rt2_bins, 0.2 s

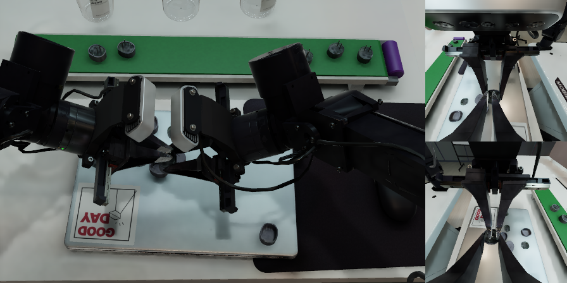R 306 10 119, 0 85 -52, 100 1 1, 27. L 311 24 130, 0 -87 -50, -100 0 0, 10. Camera -2 -4 724, 48 -5 -87, -2 -100 5

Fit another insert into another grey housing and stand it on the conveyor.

0 136 129 128 128 128 124 255 130 136 133 129 127 141 225
